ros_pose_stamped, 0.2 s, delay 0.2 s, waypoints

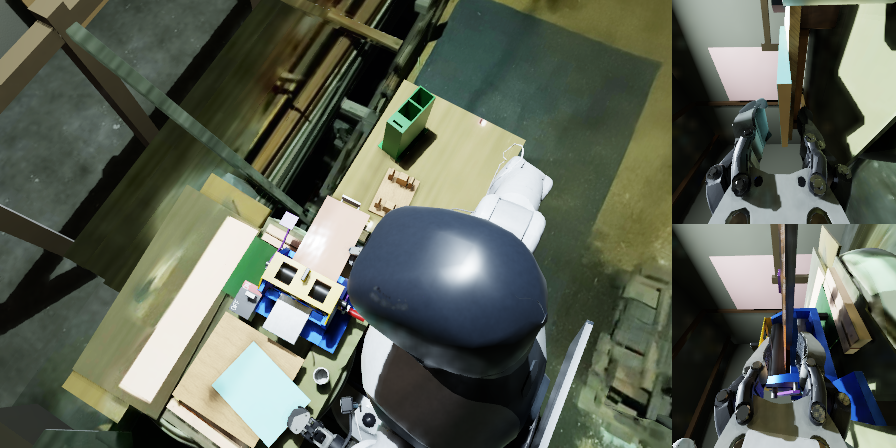R 264 -162 136, 97 22 0, 0 0 -100, 34. L 187 273 73, 99 -11 -2, -2 0 -100, 37. Camera 150 125 1337, 15 -27 -95, -87 -50 0
right_pose: {position: {x: 0.2636, y: -0.1618, z: 0.1365}, orientation: {x: -0.553, y: 0.441, z: -0.441, w: 0.553}}
right_gripper: {position: 0.0337}
left_pose: {position: {x: 0.1866, y: 0.2728, z: 0.0726}, orientation: {x: -0.476, y: 0.531, z: -0.523, w: 0.468}}
left_gripper: {position: 0.0371}

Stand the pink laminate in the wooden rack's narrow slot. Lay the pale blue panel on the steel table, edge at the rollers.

right_pose: {position: {x: 0.2743, y: -0.1601, z: 0.1363}, orientation: {x: -0.553, y: 0.439, z: -0.443, w: 0.553}}
right_gripper: {position: 0.0000}
left_pose: {position: {x: 0.1989, y: 0.2721, z: 0.0712}, orientation: {x: -0.474, y: 0.524, z: -0.526, w: 0.473}}
left_gripper: {position: 0.0000}
